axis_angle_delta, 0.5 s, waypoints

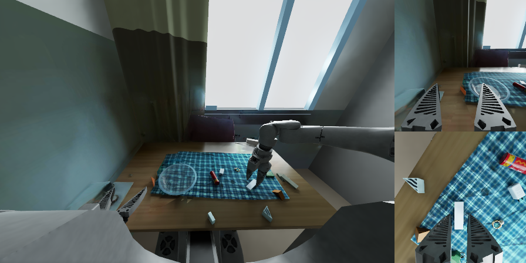R 196 -317 34, 0 0 -100, 82 58 1, 47. L 58 291 164, 97 0 -24, 0 -100 0, 118. Base. Camera -243 25 586, 89 -3 -45, -3 -100 1

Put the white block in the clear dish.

right position: -0.1 -0.2 -1.6; rotation: -0.97 -0.01 0.25 0.3; gripper: 4.8
left position: 0.0 0.0 0.0; rotation: 0.99 -0.11 -0.03 0.1
base: 0.0 0.0 0.0
